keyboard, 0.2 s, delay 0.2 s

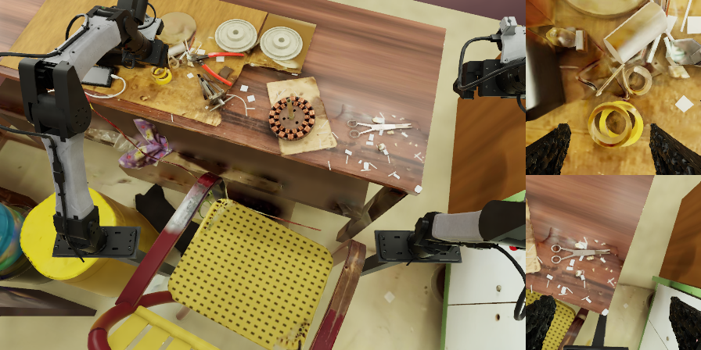R 450 590 427, 0 90 44, 100 0 0, 94. L -310 818 677, 7 94 34, 98 0 -21, 67. Camera 888, 1 93 36, 100 -1 0

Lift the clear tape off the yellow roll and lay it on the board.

L> f6 s1 k1 x1
